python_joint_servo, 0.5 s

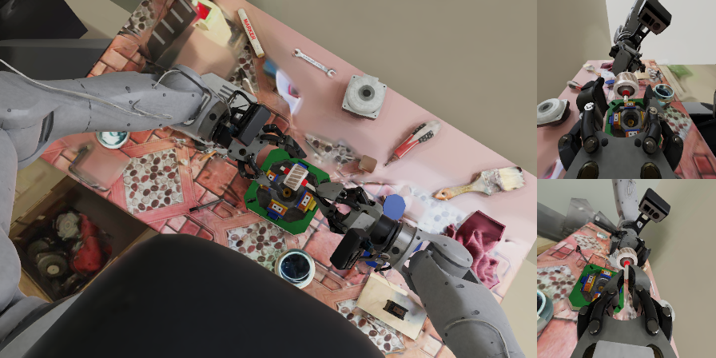R joints -31 -53 -13 -69 -76 -6 -57, 343 -1 168, -1 100 -1, 86 1 50, 7. L joints 41 -53 -2 -61 73 -37 61, 345 58 166, -1 -100 -2, -100 1 0, 61. Camera 198 8 1078, 13 8 -99, 54 -84 0
right.servo_j([-0.543, -0.917, -0.221, -1.212, -1.326, -0.111, -0.995])
right.gripper.move(0.007)
left.servo_j([0.707, -0.925, -0.038, -1.073, 1.279, -0.647, 1.057])
left.gripper.move(0.061)

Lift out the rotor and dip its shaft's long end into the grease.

right.gripper.move(0.000)
left.servo_j([0.710, -0.935, -0.043, -1.087, 1.265, -0.643, 1.029])
left.gripper.move(0.020)
